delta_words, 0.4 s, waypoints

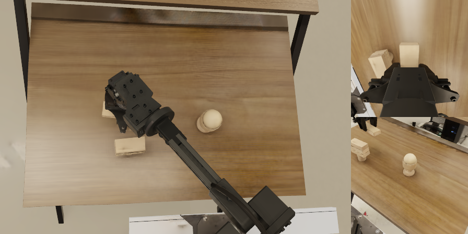R 29 673 147, 1 100 -1, 7 1 100, 30. Camera 777, 18 96 20, 98 -19 0

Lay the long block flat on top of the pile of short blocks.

R right 7 up 11 near 42 ccw 9 close 10
